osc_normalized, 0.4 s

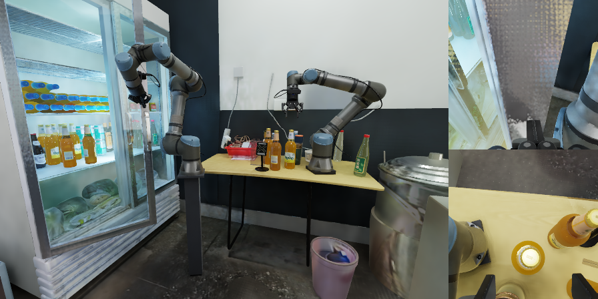R 107 -257 299, -33 10 -94, 26 97 1, 70. L -17 684 384, 76 -2 -64, -3 -100 0, 0. Camera -1278 287 362, 98 -6 -20, -6 -100 -1

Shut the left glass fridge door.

[0.000, 0.000, 0.000, 0.000, 0.000, 0.000, -0.61, 0.432, 0.310, 0.001, -0.001, 0.000, 0.197, 0.99]
